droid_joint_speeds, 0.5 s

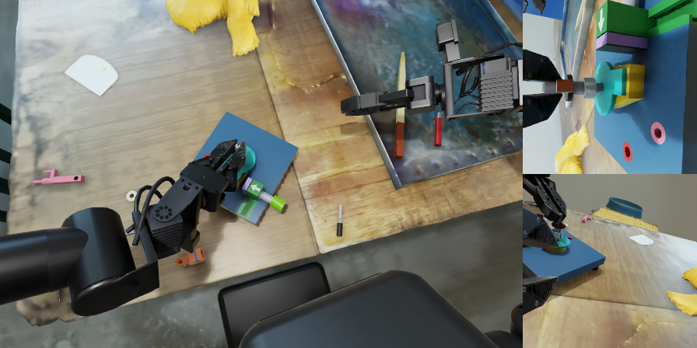R joints 144 -102 -149 -98 -131 60 5, 442 -225 171, 31 82 -48, 18 -55 -82, 35. L joints 53 129 33 -142 -82 11 -36, 421 28 145, 66 -57 -49, 66 76 0, 13. Camera 170 38 709, 31 -8 -95, -25 -97 0

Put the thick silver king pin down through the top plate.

[0.00, 0.00, 0.00, 0.00, 0.00, 0.00, 0.00, 0.66, 0.04, 0.01, -0.01, 0.02, -0.03, 0.02, -0.01, 1.00]
